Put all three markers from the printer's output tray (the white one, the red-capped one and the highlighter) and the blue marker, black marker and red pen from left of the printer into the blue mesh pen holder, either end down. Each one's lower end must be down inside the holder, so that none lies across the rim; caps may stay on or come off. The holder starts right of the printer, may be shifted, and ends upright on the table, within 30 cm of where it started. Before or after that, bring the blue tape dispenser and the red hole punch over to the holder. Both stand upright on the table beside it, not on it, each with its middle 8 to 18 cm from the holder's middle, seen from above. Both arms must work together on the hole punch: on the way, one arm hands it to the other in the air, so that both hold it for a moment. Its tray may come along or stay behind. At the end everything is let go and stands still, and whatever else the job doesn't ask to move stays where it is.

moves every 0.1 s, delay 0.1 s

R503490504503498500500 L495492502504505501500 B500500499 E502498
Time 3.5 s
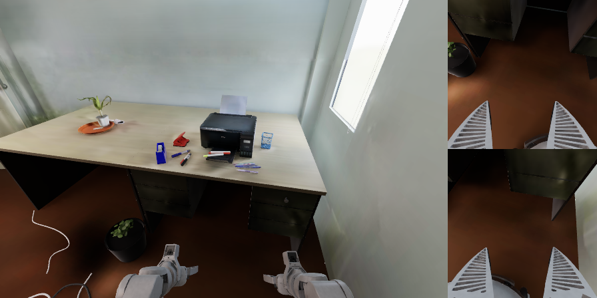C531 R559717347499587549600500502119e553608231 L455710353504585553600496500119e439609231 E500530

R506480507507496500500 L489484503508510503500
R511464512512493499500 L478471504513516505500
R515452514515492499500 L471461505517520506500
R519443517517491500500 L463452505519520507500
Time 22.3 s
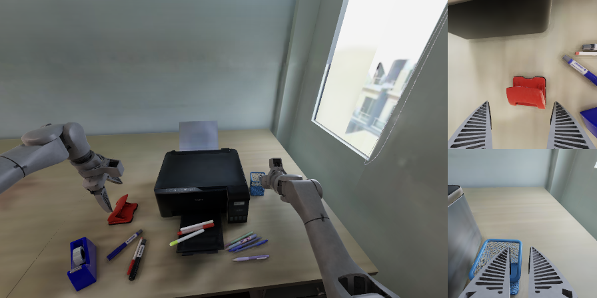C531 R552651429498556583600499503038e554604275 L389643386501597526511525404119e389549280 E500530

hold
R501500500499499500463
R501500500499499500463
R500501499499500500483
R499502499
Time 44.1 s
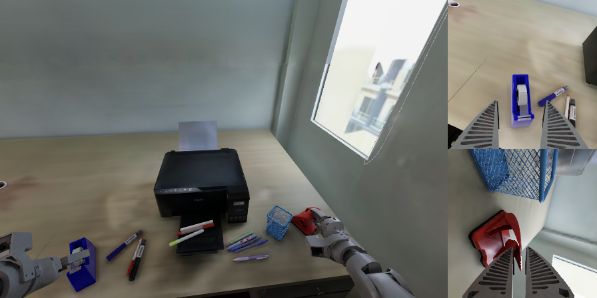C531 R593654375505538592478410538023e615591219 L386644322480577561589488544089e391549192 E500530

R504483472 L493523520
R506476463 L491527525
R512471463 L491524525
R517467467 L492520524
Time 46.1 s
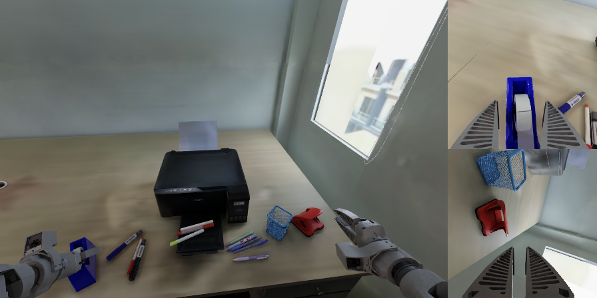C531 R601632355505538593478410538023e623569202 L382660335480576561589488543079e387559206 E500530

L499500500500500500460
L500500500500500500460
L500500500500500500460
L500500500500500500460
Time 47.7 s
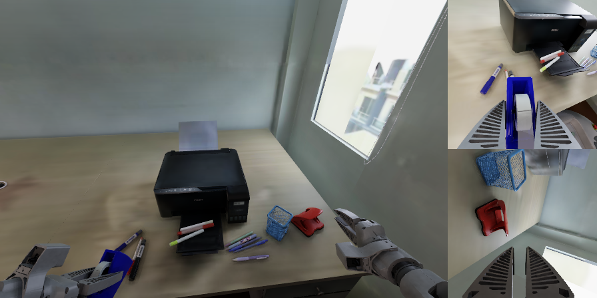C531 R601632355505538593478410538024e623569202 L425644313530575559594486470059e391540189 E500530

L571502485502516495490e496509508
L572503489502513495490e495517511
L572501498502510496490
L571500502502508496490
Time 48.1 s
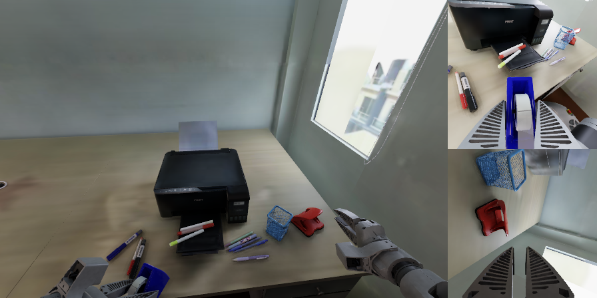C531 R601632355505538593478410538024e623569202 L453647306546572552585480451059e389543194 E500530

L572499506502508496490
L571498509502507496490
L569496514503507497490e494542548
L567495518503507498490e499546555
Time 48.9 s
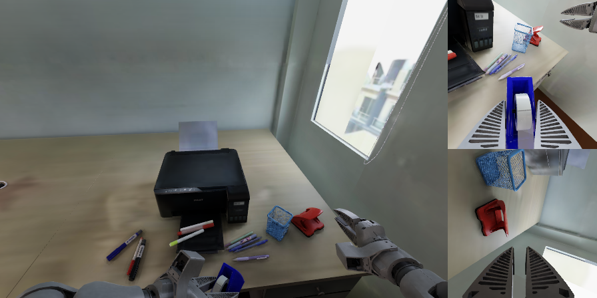C531 R601632355505538593478410538024e623569202 L506651308561569539572474436059e388573231 E500530

L561484540506513502490e543554574
L566482540505514502490
L568482540505516502490
L568483538504517502490e553500593
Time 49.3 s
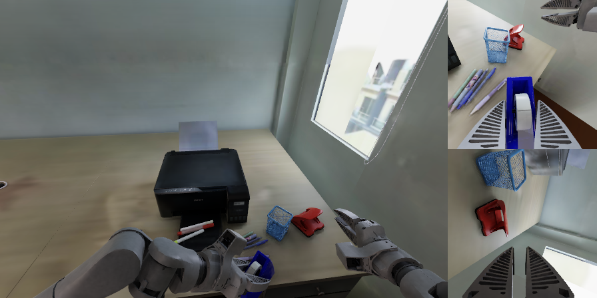C531 R601632355505538593478410538024e623569202 L534650319565572526556478420059e407590264 E500530

L567484539505518503490e551478594
L565485541505518504490
L563490541506518504490
L562495537505518503490
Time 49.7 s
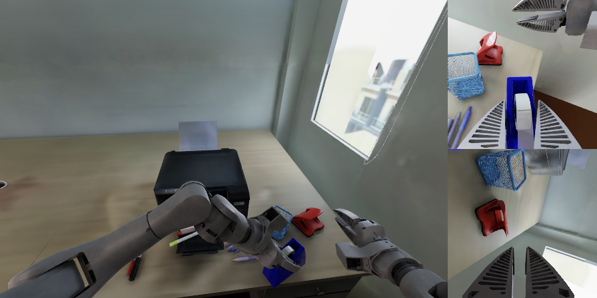C531 R601632355505538593478410538024e623569202 L557650329565575512537483409059e425585293 E500530

L548501530504513501490e545455544
L534506525504508500490e534469526
L519511515503504499490
L510511508
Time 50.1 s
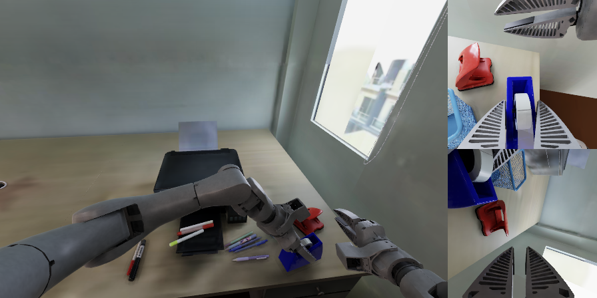C531 R601632355505538593478410538024e623569202 L572655337564577504522487403059e442572309 E500530

L505509502
L504507501
L504505499
L503504499
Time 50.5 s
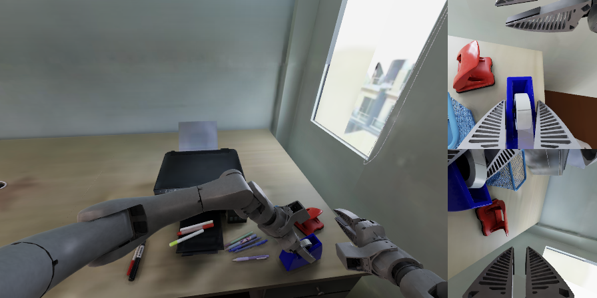C531 R601632355505538593478410538024e623569202 L573659339564577504521488403059e444572309 E500530

L503502499
L503501500
L503500500
L503499499
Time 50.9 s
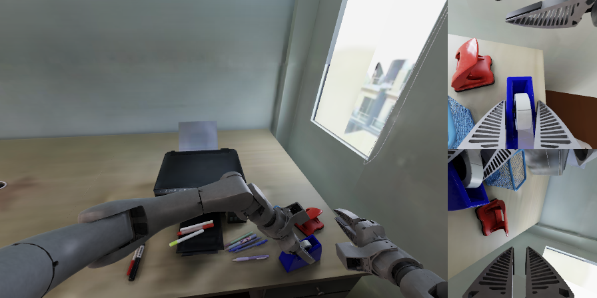C531 R601632355505538593478410538024e623569202 L573660339564576504521488403059e444572309 E500530

L503498499
L503498499
L503499499
L502499499
hold
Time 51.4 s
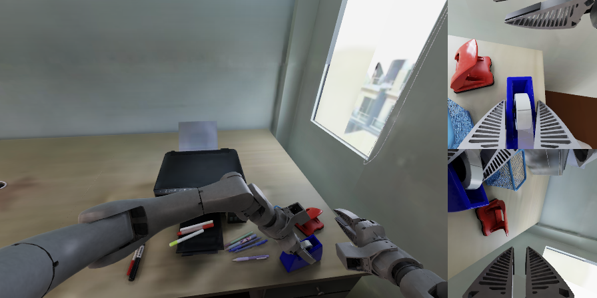C531 R601632355505538593478410538024e623569202 L574660339565576504521488403059e444572309 E500530

hold
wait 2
L500500500500501501524
L500500500500501501524
L499500502500500500522
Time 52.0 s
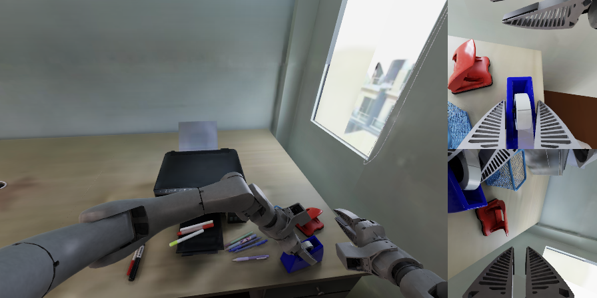C531 R601632355505538593478410538024e623569202 L575660338565576504520488403069e444572309 E500530

L498501502500500500505
L498501501
hold
hold
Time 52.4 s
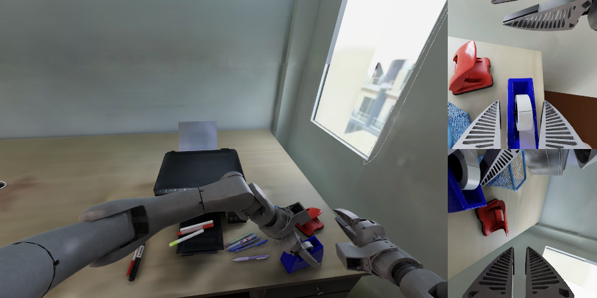C531 R601632355505538593478410538024e623569202 L575659338565576504520488403081e444572309 E500530

L492492500
L485483500
L474467498499497499500
L466456497498494498500
L458453489495486493500
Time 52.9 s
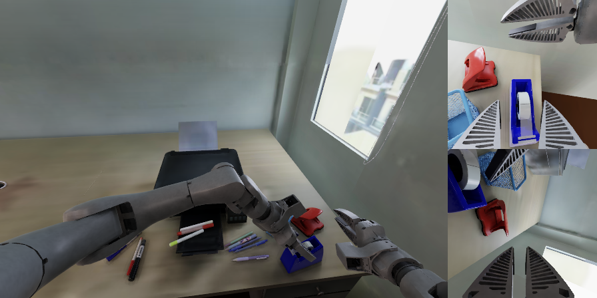C531 R601632355505538593478410538024e623569202 L568649339566575505522487403081e435572307 E500530

L454453484492479488500
L447464475489477486500
L445469472488476484500e431518423
L441476476490478487500e432495423
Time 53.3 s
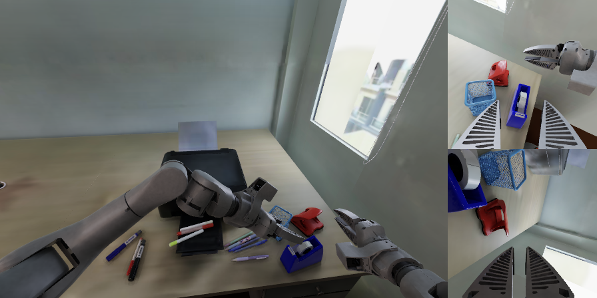C531 R601632355505538593478410538024e623569202 L550625335576561520545471416081e412580288 E500530

L434481485492481491500
L431490488495488497500
L430498489497494501500
L429504494498498506500
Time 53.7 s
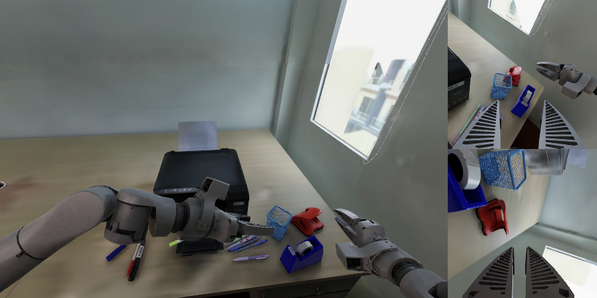C531 R601632355505538593478410538024e623569202 L523614333577553535559460430081e389570260 E500530

L430512493498501509500e483458459
L429515497499502511500e492483463
L430522494497503511500
L431520497498503511500
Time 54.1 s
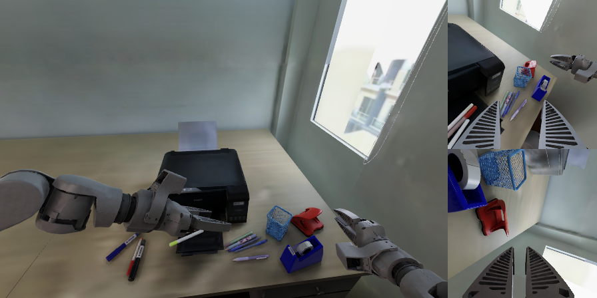C531 R601632355505538593478410538024e623569202 L494614335570561536563469429081e381554244 E500530

L431520500499503512500
L432521500499502511500
L432521500499502511500
L433524498499500510500
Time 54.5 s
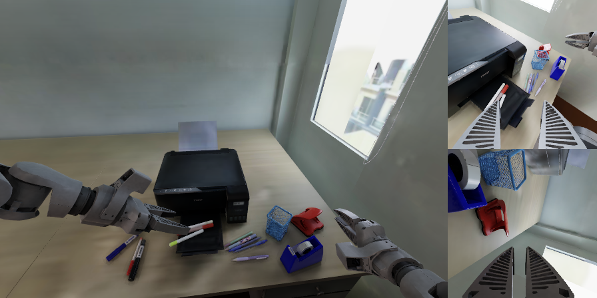C531 R601632355505538593478410538024e623569202 L465620337560572535564482426081e380550235 E500530

L435523500500498509500
L436526498499496507500
L436527498499494507500
L436529498500492506500e503509480
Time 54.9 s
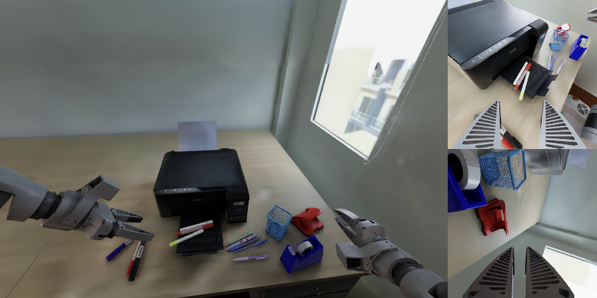C531 R601632355505538593478410538024e623569202 L437629339549579537569491428081e380548228 E500530

L437530498500491505500e503511481
L440532499500490504500
L442534499500489504500
L456532499500491503500
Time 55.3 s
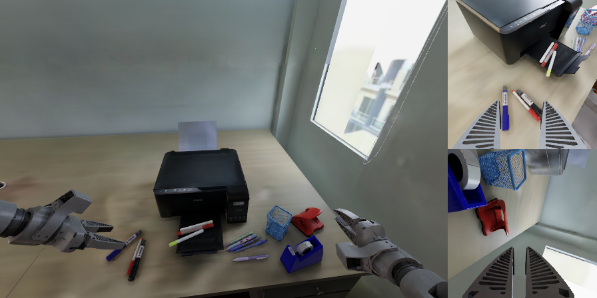C531 R601632355505538593478410538024e623569202 L409643339535583544579498439081e381551222 E500530

L469528500500493502500
L484520502500496501500
L493512504
L498505504
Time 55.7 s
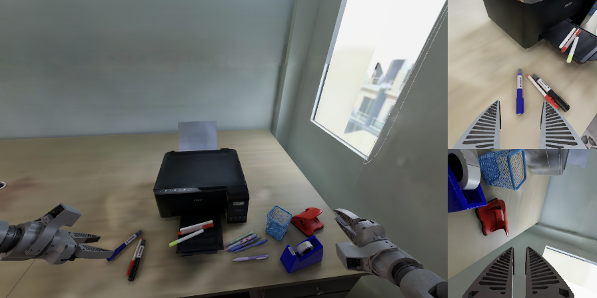C531 R601632355505538593478410538024e623569202 L401651338531584545583499444081e381554221 E500530

L499500503e501504498
L499499502
hold
hold
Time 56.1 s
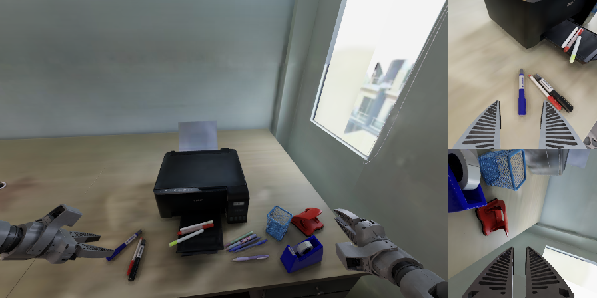C531 R601632355505538593478410538024e623569202 L400652339531583546583500444081e382555221 E500530

hold
L503509503500499500460
L506518507500498500460
L506522511501497500473
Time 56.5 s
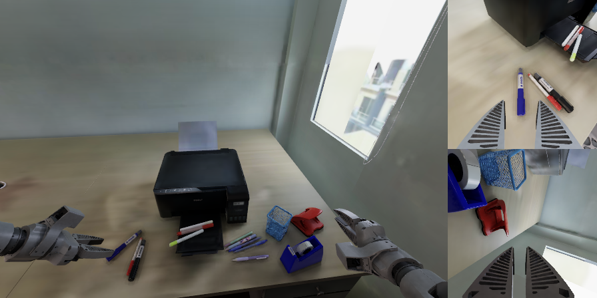C531 R601632355505538593478410538024e623569202 L401655339530584545583500445050e382556222 E500530

L506522513
L504517511
L501511509
L500507506
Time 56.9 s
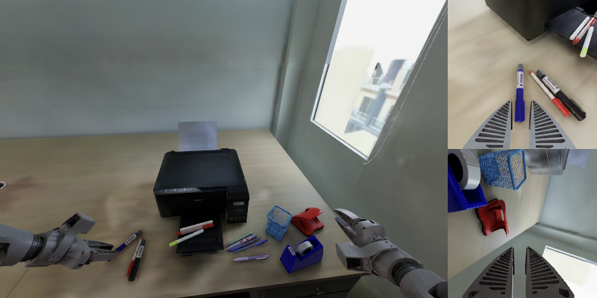C531 R601632355505538593478410538024e623569202 L403665342529584546584500446035e382560226 E500530

L500506505
L499504504
L498503503
L499502503
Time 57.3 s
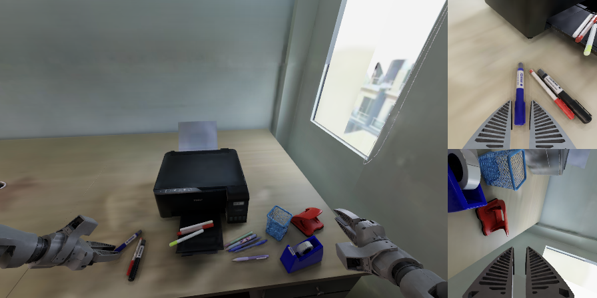C531 R601632355505538593478410538024e623569202 L404667343530584546584500446035e383561227 E500530

L499501502
L499499502
L499499502
L499499502
L499499502
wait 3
L500500501500499500465
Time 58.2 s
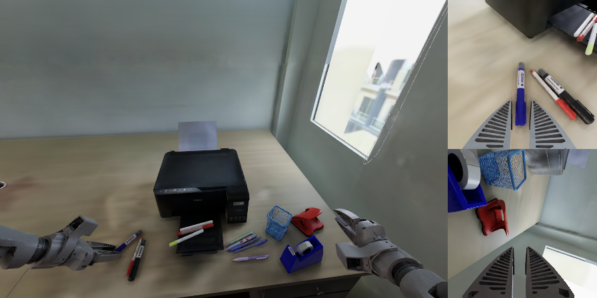C531 R601632355505538593478410538024e623569202 L403668343529583547584500446035e383562227 E500530

L500500501500499500465
L501500499500500500484
L501500499500500500484
L501501499500500500484
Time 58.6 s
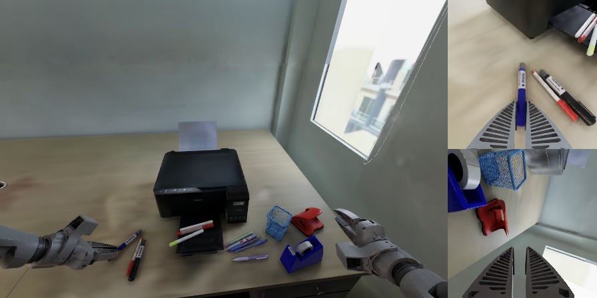C531 R601632355505538593478410538024e623569202 L403668344529583547585501447018e383562227 E500530

L500490499
L500479499
L515467499504507501490
L528459499509513501490
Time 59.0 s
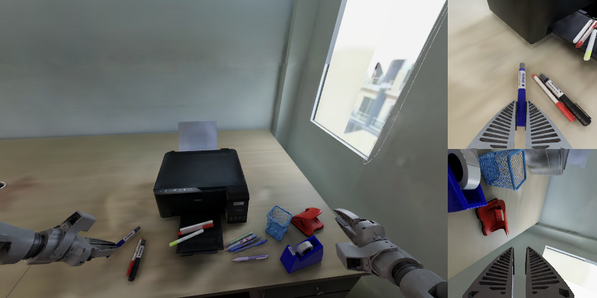C531 R601632355505538593478410538024e623569202 L403661344529583548584502446018e383560225 E500530

L547466501518522503490
L561477501524527505490
L570481501527529506490
L571483502528528508490
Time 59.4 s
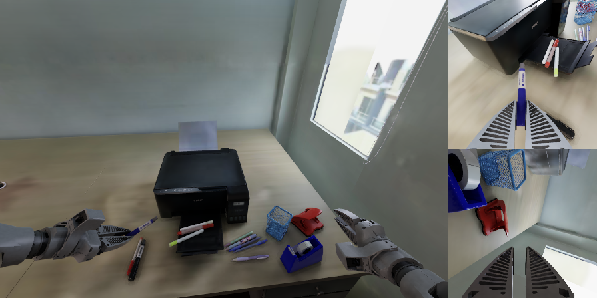C531 R601632355505538593478410538024e623569202 L422648346541570559562526426018e384559217 E500530

L571482504529527510490
L571481506529526511490
L570479508528524514490e501512514
L569477511528523517490e500511519
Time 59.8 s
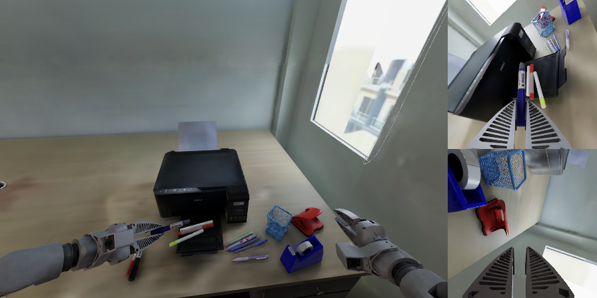C531 R601632355505538593478410538024e623569202 L450643348554553565526564427018e385563217 E500530

L569474513527522520490
L568473513526521522490
L565472515524521525490
L563470517523520527490
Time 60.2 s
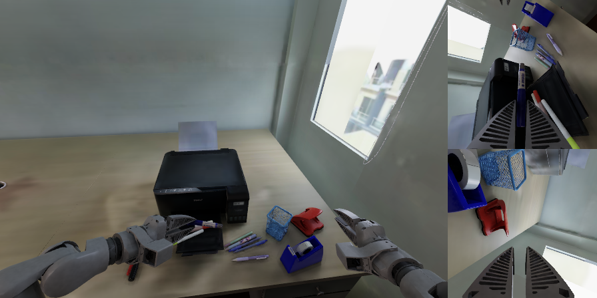C531 R601632355505538593478410538024e623569202 L478636350560547565482587453018e385567229 E500530

L562467520522521529490
L561463523522522529490
L561457528523524528490
L566455526523526527490
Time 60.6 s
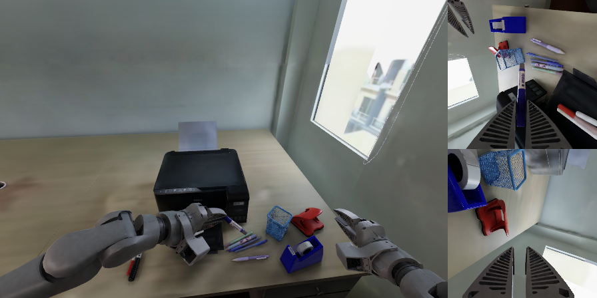C531 R601632355505538593478410538024e623569202 L504631353558556559437577488018e388571253 E500530

L567456524522527526490
L567459522521528525490
L568461521521530525490
L568463519521532524490
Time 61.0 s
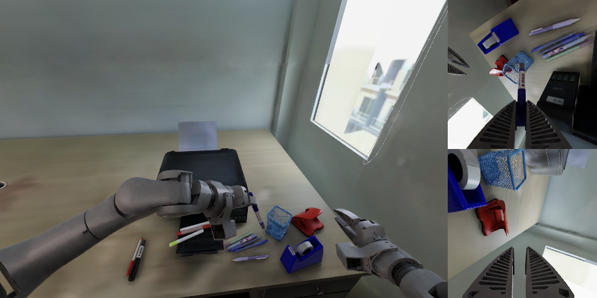C531 R601632355505538593478410538024e623569202 L533620360557565550418540540018e407573287 E500530

L567466518521532522490
L566471515520531521490
L554479511515526516490
L542485508512520512490e541453528
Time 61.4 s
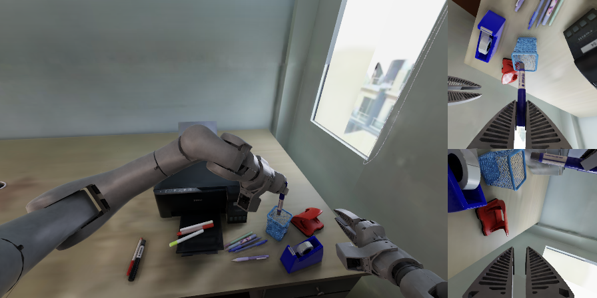C531 R601632355506538593478410538024e623569202 L555613365557570544434507575017e427561310 E500530

L524496504507512508490e524467515
L512498505505506504490
L504502503502503502490
L501502499
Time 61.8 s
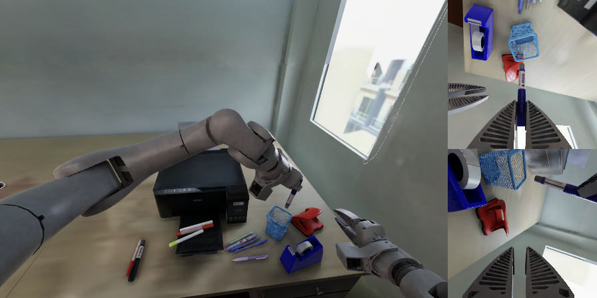C531 R601632355505538593478410538024e623569202 L564611367557571541446494584017e436550316 E500530

hold
hold
hold
L497510499500500501507
L496519499499499500500
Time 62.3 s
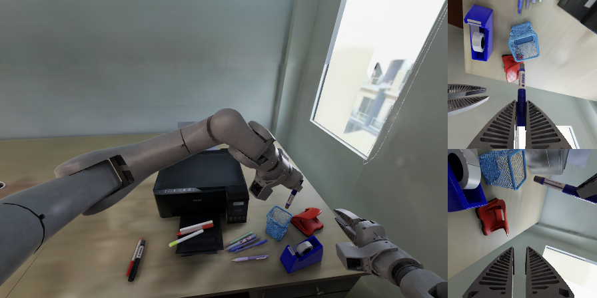C531 R601632355505538593478410538024e623569202 L564612367557572541447494585017e437550316 E500530

L497531498
L498537498
L499540498
L500539499
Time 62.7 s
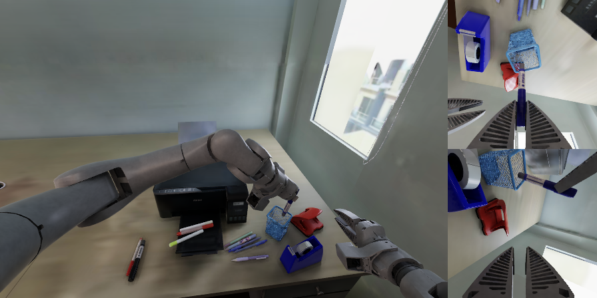C531 R601632355505538593478410538024e623569202 L563624367556572541447494584018e436555315 E500530

L500535499
L500531499
L500526500
L499523500
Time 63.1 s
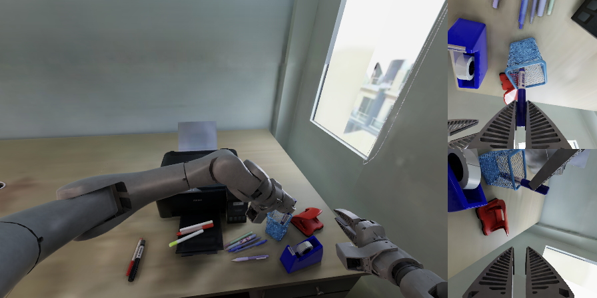C531 R601632355505538593478410538024e623569202 L563638366556572541447494584018e436561313 E500530

L499517500
L499513500
L500507501
L500503500
